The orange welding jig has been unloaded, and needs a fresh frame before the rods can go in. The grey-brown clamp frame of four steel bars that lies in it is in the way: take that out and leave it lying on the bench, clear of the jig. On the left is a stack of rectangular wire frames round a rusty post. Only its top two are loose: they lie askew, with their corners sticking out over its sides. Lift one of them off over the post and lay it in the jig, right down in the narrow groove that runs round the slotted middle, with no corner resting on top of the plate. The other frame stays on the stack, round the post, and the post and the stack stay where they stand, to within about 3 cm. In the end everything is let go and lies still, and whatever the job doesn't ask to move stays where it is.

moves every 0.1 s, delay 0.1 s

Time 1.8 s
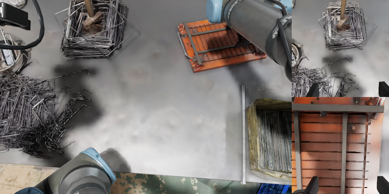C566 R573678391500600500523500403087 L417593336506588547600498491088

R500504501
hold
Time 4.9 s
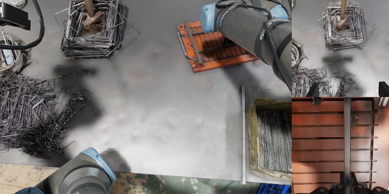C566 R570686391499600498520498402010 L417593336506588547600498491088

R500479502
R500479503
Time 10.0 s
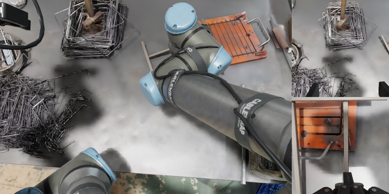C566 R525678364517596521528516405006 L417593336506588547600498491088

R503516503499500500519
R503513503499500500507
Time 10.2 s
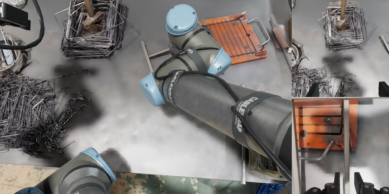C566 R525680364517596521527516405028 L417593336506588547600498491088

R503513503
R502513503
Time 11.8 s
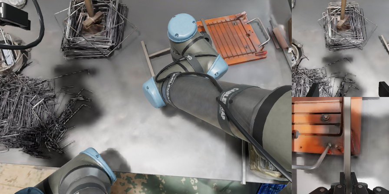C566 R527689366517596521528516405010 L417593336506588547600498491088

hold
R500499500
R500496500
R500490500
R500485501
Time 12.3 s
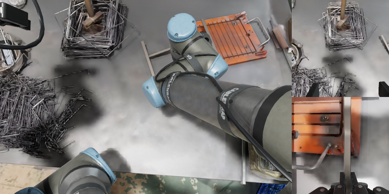C566 R527688366518596520528515405010 L417593336506588547600498491088

R499481502
R499481501
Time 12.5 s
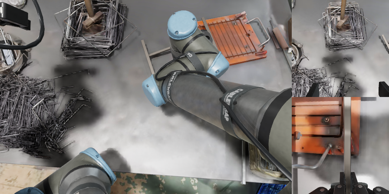C566 R527686366518596520528515405010 L417593336506588547600498491088

R499484501
R499490501
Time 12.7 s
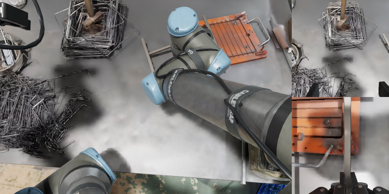C566 R527683366518596520528515405010 L417593336506588547600498491088

R499496502
R499497502
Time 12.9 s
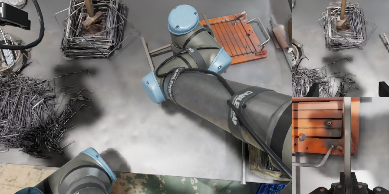C566 R527682366518596520528515405010 L417593336506588547600498491088

R499498502
R499498502
R499498501
R499498501
R499498501
R499498501
R499498501
R499498501
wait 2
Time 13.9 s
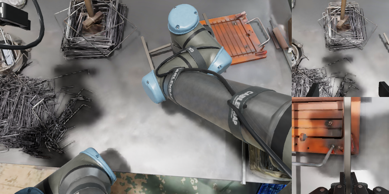C566 R527681366518596521528515405010 L417593336506588547600498491088

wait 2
R488502488499500501490
R461506457495498503490
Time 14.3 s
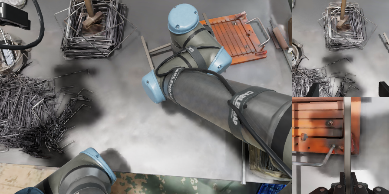C566 R527681366518596521528515405010 L417593336506588547600498491088

R435511415490497505490
R428514388487496504490
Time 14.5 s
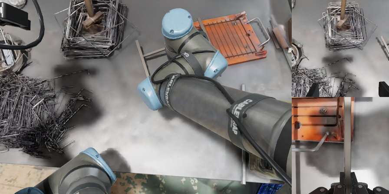C566 R518682357515597518528513405010 L417593336506588547600498491088

R442513388487496502490
R466509419491497500490
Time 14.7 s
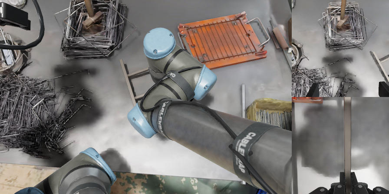C566 R505684336512599510531506405010 L417593336506588547600498491088

R488504461495499500490
R499502490
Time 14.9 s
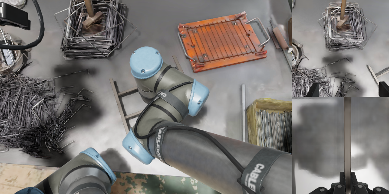C566 R499686322511599505532501405010 L417593336506588547600498491088

R502502499
R501502500
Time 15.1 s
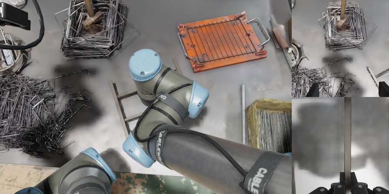C566 R498686321511599504532500405010 L417593336506588547600498491088

R501502500
R501502500
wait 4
R501506500499500502490
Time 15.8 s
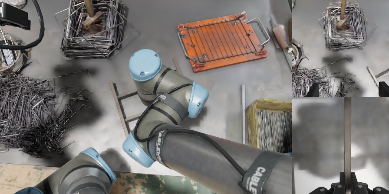C566 R499686321512599504532500405010 L417593336506588547600498491088

R500512500499500505490
R501515499498500506490
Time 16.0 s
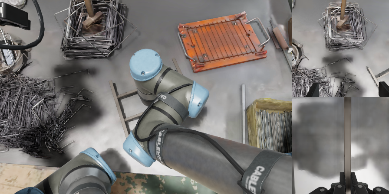C566 R498687321510599503532500405010 L417593336506588547600498491088

R501515498498500505490
R501513499498500504490
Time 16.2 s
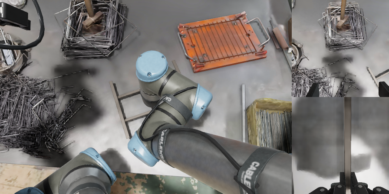C566 R498690321506600502532500405010 L417593336506588547600498491088

R501513499498500504490
R501511499498500504490
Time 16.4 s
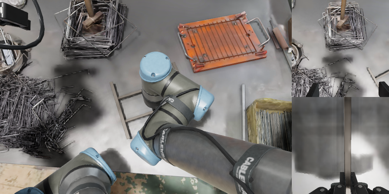C566 R498692321503600501532500405010 L417593336506588547600498491088

R501507498499500503514
R501503499500500501514
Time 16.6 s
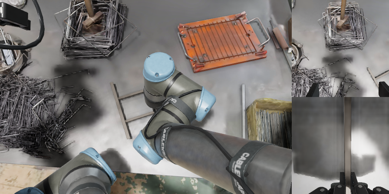C566 R498694321500600500532500405010 L417593336506588547600498491088

R501501499500500500514
R501501499500500499505
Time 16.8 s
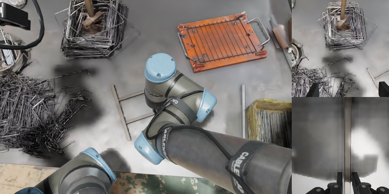C566 R498694321500600500532500405021 L417593336506588547600498491088

hold
hold
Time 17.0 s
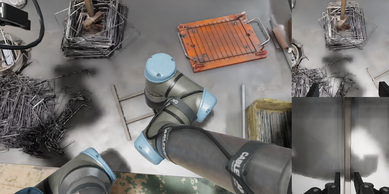C566 R498694321500600500532500405024 L417593336506588547600498491088

hold
hold
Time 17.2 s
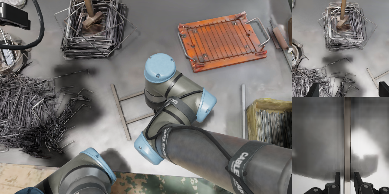C566 R498694321500600500532500405023 L417593336506588547600498491088

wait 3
R500494500500500500540
R500488500500500500540
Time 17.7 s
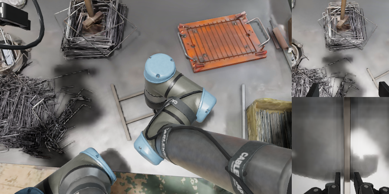C566 R499694321500600500532500405023 L417593336506588547600498491088

R500482501500500501540
R500482501500500501533
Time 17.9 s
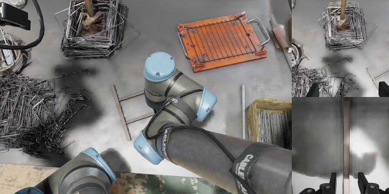C566 R499692321501600500532500405042 L417593336506588547600498491088

R500482500500500501521
R499487500500500500509
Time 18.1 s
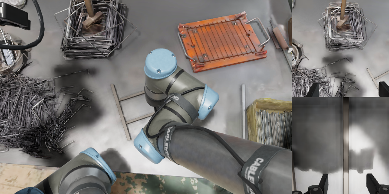C566 R499689321500600500532500405065 L417593336506588547600498491088

R499493500
R499498501
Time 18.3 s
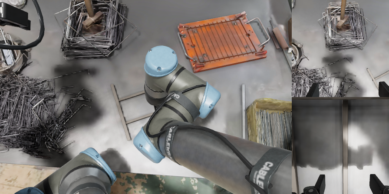C566 R499687321500600500532500405070 L417593336506588547600498491088

hold
hold
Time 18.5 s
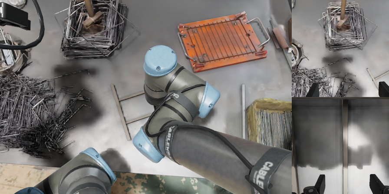C566 R499687321500600500532500405070 L417593336506588547600498491088

R504495505501500501500
R518483519503501502500
R538467537506502504500
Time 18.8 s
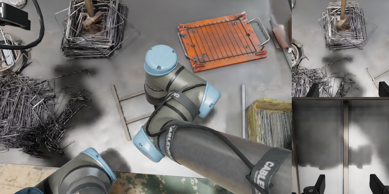C566 R500686322500600500532500405070 L417593336506588547600498491088

R561451551509504505500
R582439555512504506500
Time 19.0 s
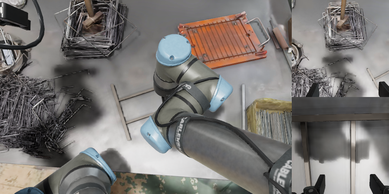C566 R508679329497600504531505405070 L417593336506588547600498491088

R601430552514505504500
R613425542515505502500
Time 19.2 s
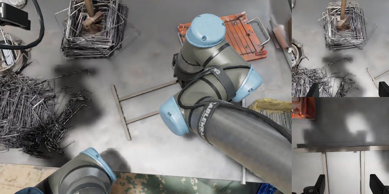C566 R523668339494599512528514405070 L417593336506588547600498491088

R618425528515506499500
R614430513515506498500
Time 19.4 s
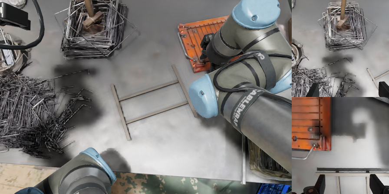C566 R545654347494597522524523406070 L417593336506588547600498491088

R602439501513506496500
R580451494510504496500
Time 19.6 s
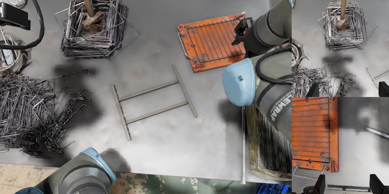C566 R565642349497595531521531407070 L417593336506588547600498491088

R550469493506503497500
R522486496503501499500
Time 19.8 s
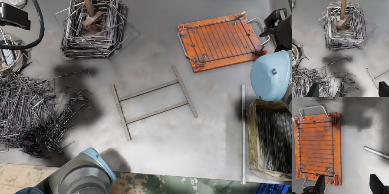C566 R579633347500593537519536409070 L417593336506588547600498491088

R505496498
hold
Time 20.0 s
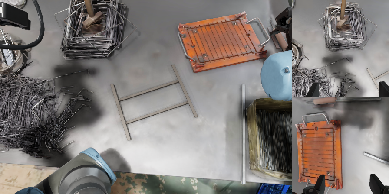C566 R582631347501593538519537409070 L417593336506588547600498491088

hold
hold
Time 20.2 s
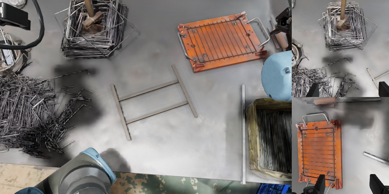C566 R582631347501592538519537409070 L417593336506588547600498491088

hold
L500503504499501500500
L499511514497504501500
L500523530493508503500
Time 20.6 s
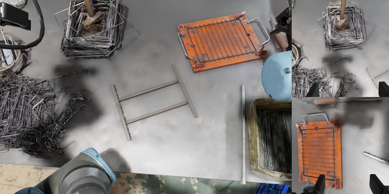C566 R582631347501592538519537409070 L417594337506588546599498490088

L505537545490512505500
L515551558488516507500
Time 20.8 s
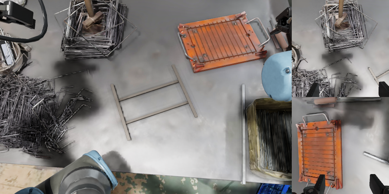C566 R582631347501592538519537409070 L417599343507591542599500484088

L527566566487518509500
L542579569487520511500
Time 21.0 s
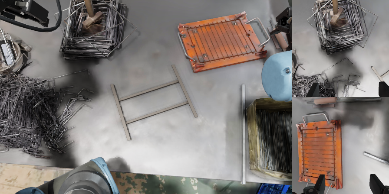C566 R582631347501592538519537409070 L420609354506594534596503474088

L555589565487520512500
L565593556489520513500
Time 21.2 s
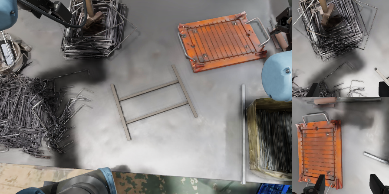C566 R582631347501592538519537409070 L429624367503597525592507461088

L569591544491519513500
L566582530493517512500
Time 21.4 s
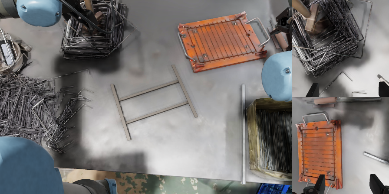C566 R582631347501592538519537409070 L441641377498598518585511449088

L555566518495513509500
L536542509497508506500
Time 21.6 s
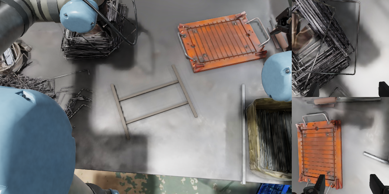C566 R582631347501592538519537409070 L453656382492599514579515440088

L516518504499504502500
L503504501
